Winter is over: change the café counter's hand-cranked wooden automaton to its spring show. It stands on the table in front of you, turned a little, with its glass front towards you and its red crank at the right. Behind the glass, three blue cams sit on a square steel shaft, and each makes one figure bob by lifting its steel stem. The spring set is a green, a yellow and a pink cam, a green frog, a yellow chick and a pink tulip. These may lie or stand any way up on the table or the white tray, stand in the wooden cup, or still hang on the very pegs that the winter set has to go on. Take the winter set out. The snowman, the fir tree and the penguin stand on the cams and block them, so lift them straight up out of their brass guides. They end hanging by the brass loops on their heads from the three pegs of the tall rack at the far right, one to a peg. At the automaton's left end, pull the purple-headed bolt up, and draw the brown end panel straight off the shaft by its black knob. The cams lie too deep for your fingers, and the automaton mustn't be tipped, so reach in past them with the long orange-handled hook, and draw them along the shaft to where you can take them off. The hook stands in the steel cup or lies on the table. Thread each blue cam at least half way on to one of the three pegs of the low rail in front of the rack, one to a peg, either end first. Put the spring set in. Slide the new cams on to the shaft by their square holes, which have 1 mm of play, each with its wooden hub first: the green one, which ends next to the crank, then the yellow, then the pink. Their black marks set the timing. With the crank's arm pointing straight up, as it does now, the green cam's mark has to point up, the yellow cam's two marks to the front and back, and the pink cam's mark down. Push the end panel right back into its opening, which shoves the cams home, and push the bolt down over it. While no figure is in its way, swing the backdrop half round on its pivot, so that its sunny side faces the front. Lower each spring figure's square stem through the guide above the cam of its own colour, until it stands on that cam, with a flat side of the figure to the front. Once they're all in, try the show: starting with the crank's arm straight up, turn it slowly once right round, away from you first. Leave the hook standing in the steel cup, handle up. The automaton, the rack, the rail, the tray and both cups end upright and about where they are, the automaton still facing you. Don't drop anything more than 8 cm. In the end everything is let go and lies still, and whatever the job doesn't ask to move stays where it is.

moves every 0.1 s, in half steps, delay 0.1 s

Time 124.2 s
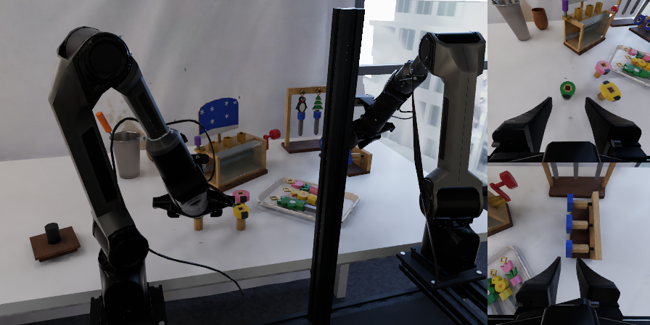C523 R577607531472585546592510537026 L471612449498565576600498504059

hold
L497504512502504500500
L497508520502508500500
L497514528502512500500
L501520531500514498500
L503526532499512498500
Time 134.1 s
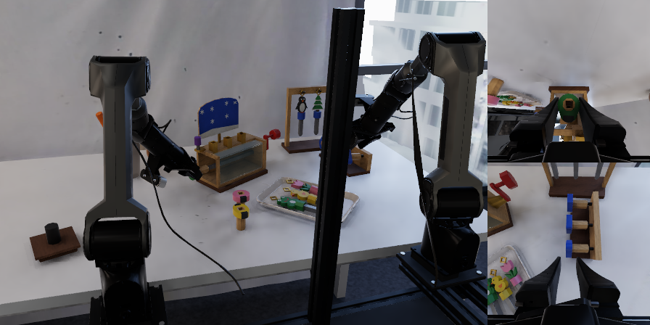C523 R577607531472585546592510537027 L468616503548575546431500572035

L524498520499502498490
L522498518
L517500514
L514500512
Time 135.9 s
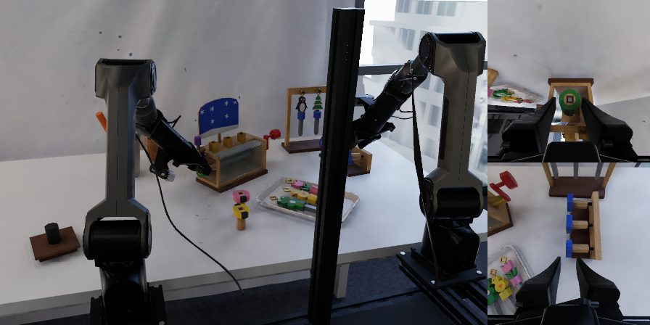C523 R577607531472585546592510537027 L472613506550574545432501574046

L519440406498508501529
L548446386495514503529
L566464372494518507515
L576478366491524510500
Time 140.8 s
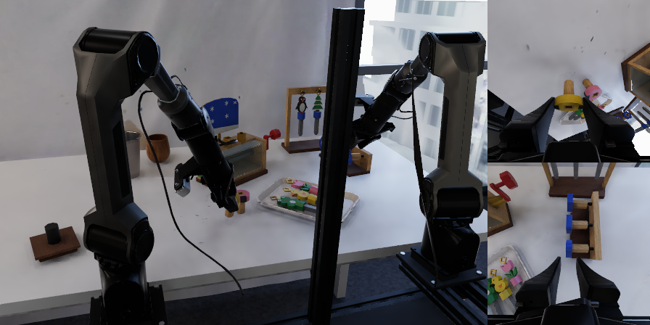C523 R577607531472585546592510537027 L493612456531589533493468594049

L458476519554552540490
L460474521554552540490
L459474523554554542490
L461474525552554541490
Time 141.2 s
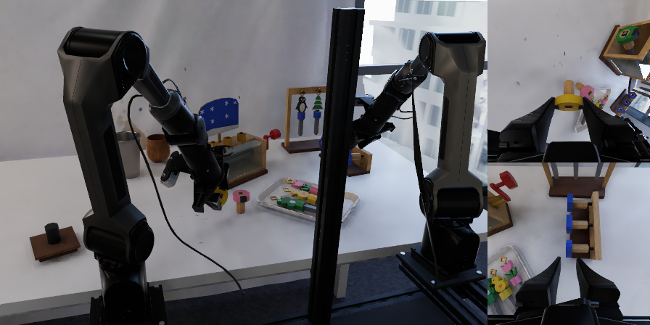C523 R577607531472585546592510537027 L485611458524584548528447580049

L458476529551554543490
L457476533551552543490
L454476538549554545490
L455478540546554546490
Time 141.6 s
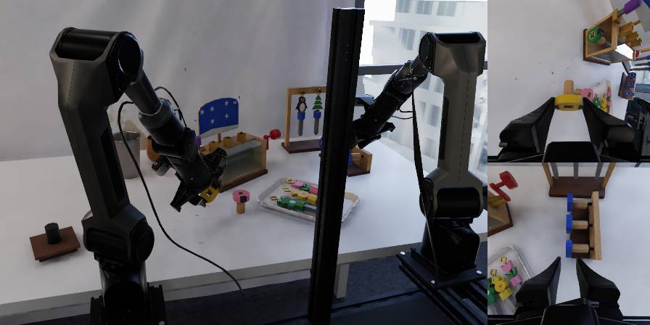C523 R577607531472585546592510537027 L477611461521576561562441552049

L456482545544556546490
L455490549542558545490
L453496557541560543490
L456500561539564542490
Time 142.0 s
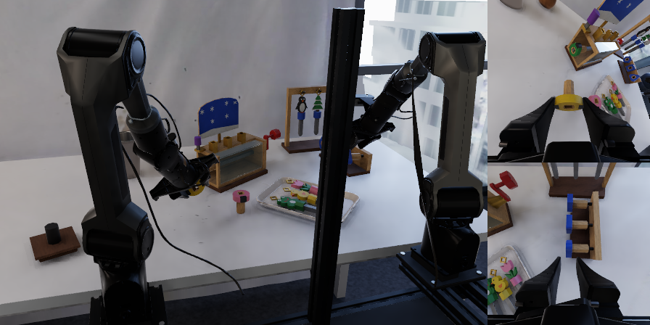C523 R577607531472585546592510537027 L468610469523567570586453517049

L459504568539566536490
L460502579541570533490
L462502581543572527490
L465502578544572523490
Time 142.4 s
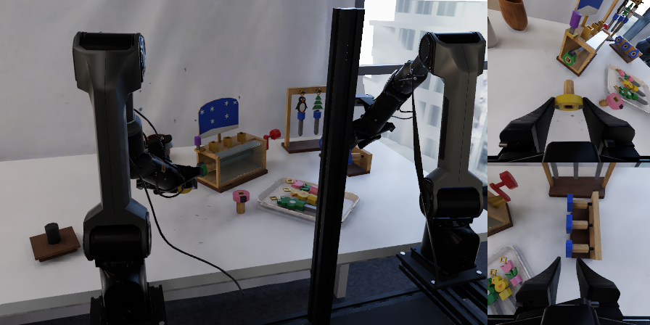C523 R577607531472585546592510537027 L460614481537560571593471476049

L468504571545572519490
L470504565545570517490
L487500554538554511490
L504494544529540509490
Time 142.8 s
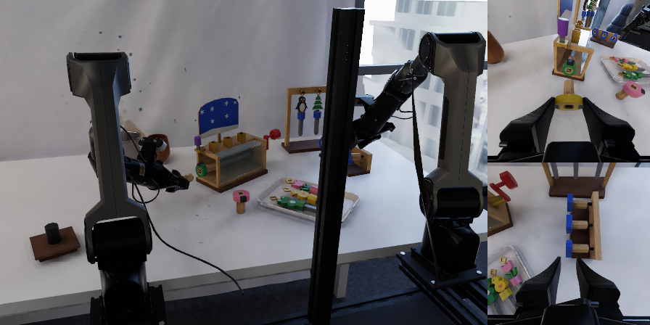C523 R577607531472585546592510537027 L455617494558550564578488438049

L515488532517522504490
L516486527510510502490
L512486517506504499490
L507486512
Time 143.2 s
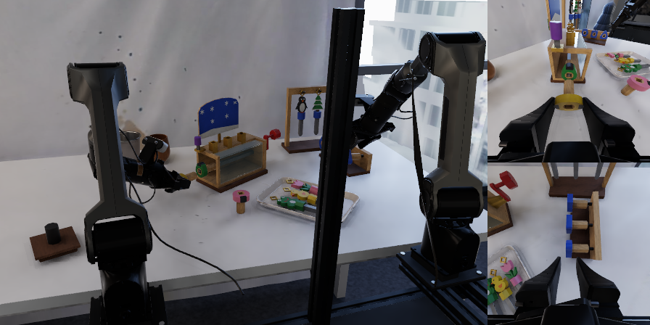C523 R577607531472585546592510537027 L457618499565547560570495428049

L500486510
L498484510
L498484510
L498484510
L498486508
L499488506
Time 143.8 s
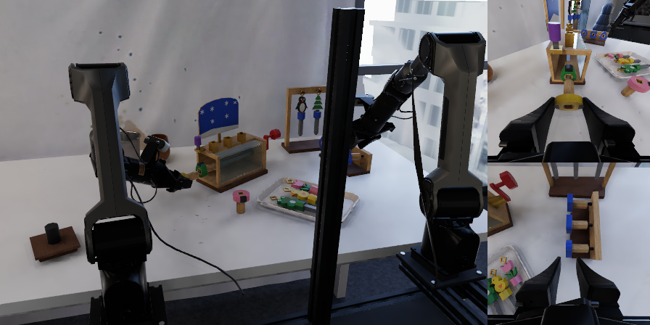C523 R577607531472585546592510537027 L457617500565546560569496428049

L499490504
L498492501
L498494501
hold
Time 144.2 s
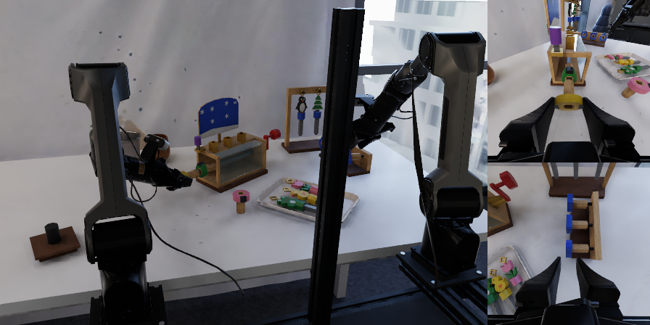C523 R577607531472585546592510537027 L457616500565545561569497428049

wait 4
L504500501500500502490
L505498503501500504490
L503498505
L501502502
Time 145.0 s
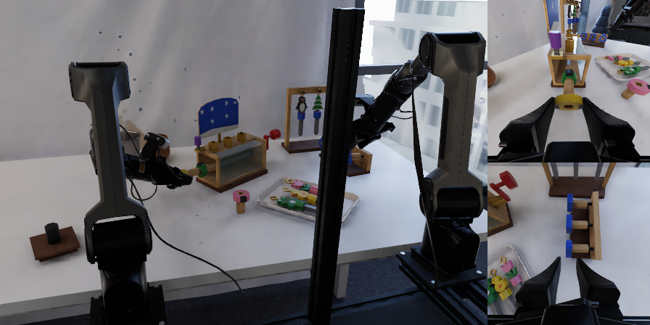C523 R577607531472585546592510537027 L458615501565545561569498428049

L500504502
L498506501
L499506504
L501506504
L505506505
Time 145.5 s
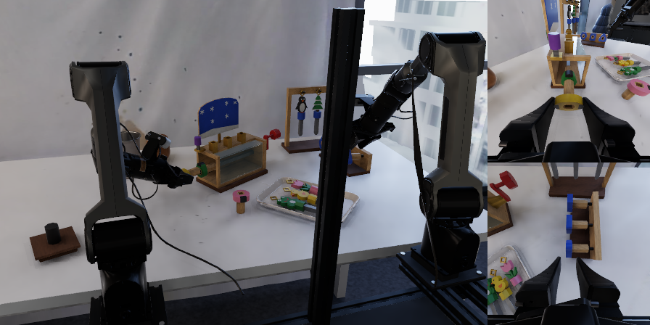C523 R577607531472585546592510537027 L458615501565545561569498428049

L504504507
L504502507
L504504507
L508504510
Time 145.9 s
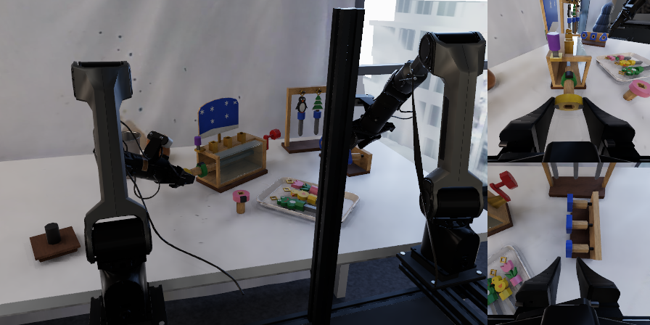C523 R577607531472585546592510537027 L459615502565546561569499428049

L512504511
L513502514
L515502514
L512500511
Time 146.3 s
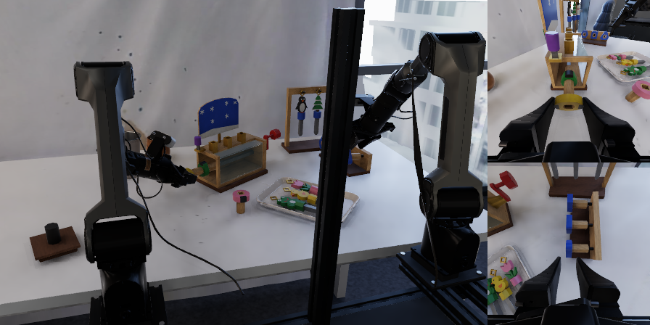C523 R577607531472585546592510537027 L460616503564547561569500428049

L506500508
L503500505
L503500503
hold
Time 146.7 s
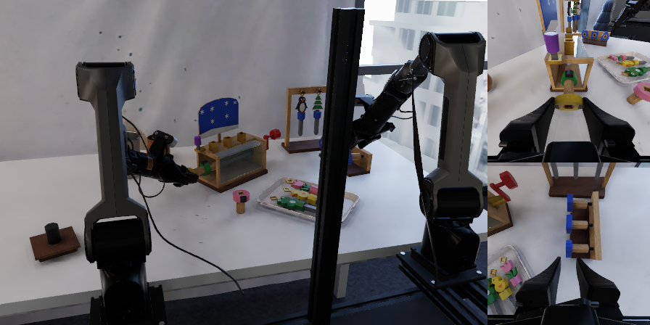C523 R577607531472585546592510537027 L461616504564547561569499428049

hold
hold
hold
hold
hold
